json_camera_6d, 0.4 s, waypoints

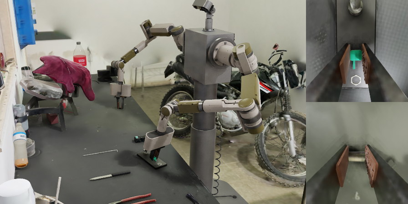R -234 36 2397, -3 98 21, -96 -9 26, 24. L 4 276 1697, -19 79 59, 82 -20 54, 17. Camera 874, 0 -94 -34
{"right": {"position": [-0.234, 0.036, 2.397], "rotation": [-0.276, 0.194, -0.941, -0.961, -0.090, 0.263], "gripper": 0.024}, "left": {"position": [0.004, 0.276, 1.697], "rotation": [-0.540, -0.583, 0.607, 0.820, -0.201, 0.536], "gripper": 0.017}}

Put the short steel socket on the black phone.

{"right": {"position": [-0.233, 0.006, 2.384], "rotation": [-0.275, 0.194, -0.942, -0.961, -0.090, 0.262], "gripper": 0.001}, "left": {"position": [0.003, 0.277, 1.697], "rotation": [-0.544, -0.582, 0.604, 0.816, -0.202, 0.541], "gripper": 0.032}}
